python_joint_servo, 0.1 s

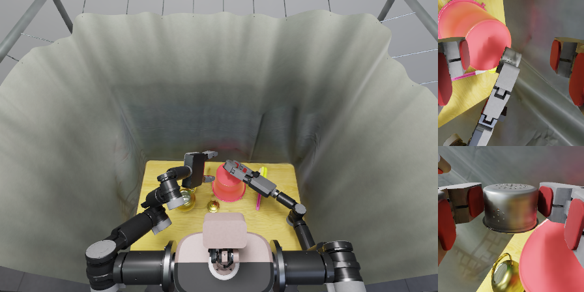R joints -94 101 -97 81 -91 45 -59, 536 -46 274, 61 79 -1, 53 -41 -74, 62. L joints -137 -117 147 -111 -9 121 -149, 488 46 350, 52 -37 -77, 79 -14 60, 106. Camera -108 10 1445, 55 0 -84, 0 -100 0
right.servo_j([-1.637, 1.759, -1.688, 1.416, -1.584, 0.791, -1.034])
right.gripper.move(0.062)
left.servo_j([-2.399, -2.038, 2.557, -1.930, -0.160, 2.108, -2.605])
left.gripper.move(0.106)

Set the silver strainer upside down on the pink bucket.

right.servo_j([-1.625, 1.752, -1.657, 1.384, -1.566, 0.818, -1.206])
right.gripper.move(0.061)
